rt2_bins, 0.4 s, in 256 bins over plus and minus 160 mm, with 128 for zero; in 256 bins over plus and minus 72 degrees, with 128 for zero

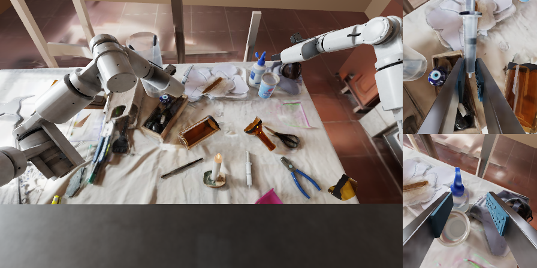R 711 -298 176, 65 34 -68, 49 -87 4, 44. L 563 88 144, 44 -36 -82, -62 -78 1, 12. Base. Head 0 58. Camera 61 2 645, 53 0 -85, 0 -100 -1

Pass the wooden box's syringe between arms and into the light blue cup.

0 85 200 162 132 129 163 140 141 84 152 97 95 124 255 128 128 128 128 128
